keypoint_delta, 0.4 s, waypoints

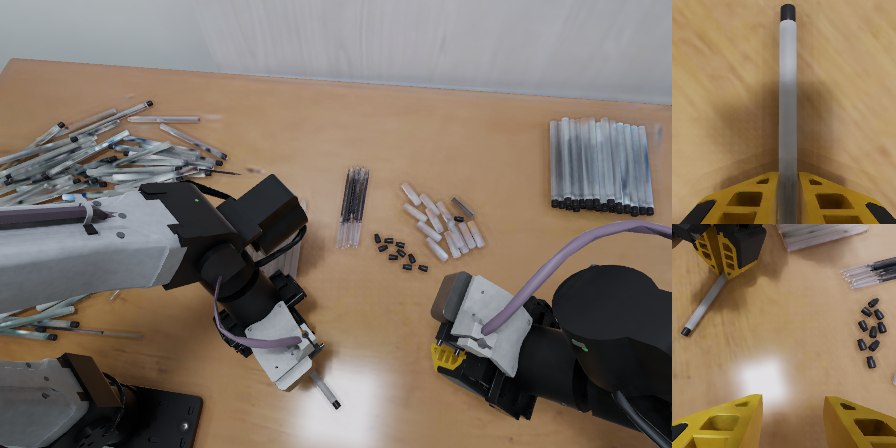R 82 442 65, -65 69 33, 45 -2 90, 29. L -99 540 70, 31 86 -39, -77 -1 -64, 8. Camera 554, -7 91 40, 100 8 0

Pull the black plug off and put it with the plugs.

R412539487512508506512510496 L477473513522501517505500511
